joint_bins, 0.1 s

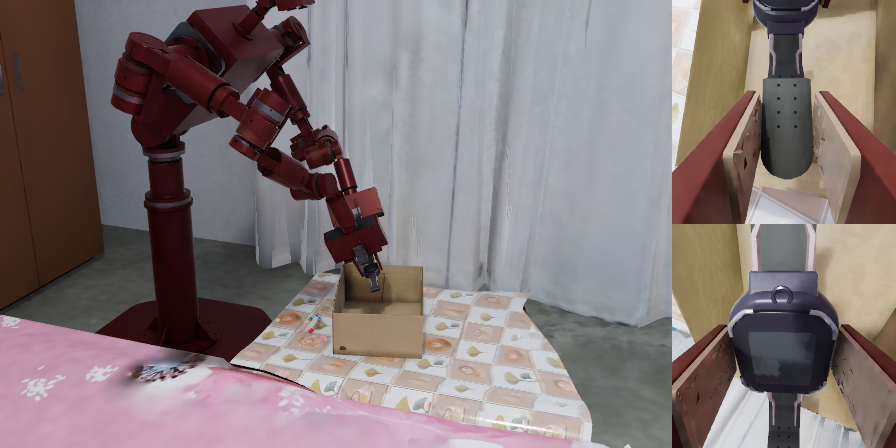R joints 21 79 -23 -76 -125 -33 -26, 469 -124 170, 26 40 -88, -87 -29 -39, 43. L joints 9 100 -17 -71 -11 59 0, 429 -34 195, 44 -42 -79, -89 -31 -33, 20. Camera 959 -1740 905, -32 88 -34, 94 34 0

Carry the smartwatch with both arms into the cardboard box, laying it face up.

127 130 128 133 131 130 124 111 128 128 129 133 128 123 128 47
